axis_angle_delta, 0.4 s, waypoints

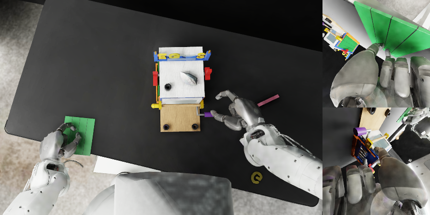R 430 -105 108, 8 72 -69, -99 14 3, 41, tips -49 -71 199, -47 -121 200, -24 -78 96, -5 -82 91, 16 -87 80. L 231 372 13, 51 -31 -80, 51 86 0, 11, tips -41 84 193, -41 103 193, -25 77 99, -5 79 94, 14 83 85. Camera 245 48 1012, 15 4 -99, 24 -97 0

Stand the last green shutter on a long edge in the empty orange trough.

right position: 0.0 0.0 0.0; gripper: 4.2; thumb: 0.0 0.0 0.0; index: 0.0 0.1 0.0; ring: 0.0 0.0 0.0
left position: -1.3 -0.3 0.3; rotation: -0.20 0.96 0.19 0.8; gripper: 1.0; index: 0.0 0.0 0.0
